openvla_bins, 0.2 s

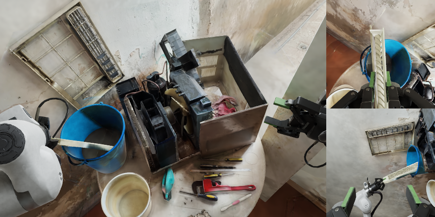R 307 4 658, -88 -35 33, 9 57 82, 91. L -370 97 711, -29 11 95, 14 -98 16, 21. Camera 1140, -9 -56 -82

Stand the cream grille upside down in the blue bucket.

128 128 128 128 128 128 254 127 128 127 128 128 128 18
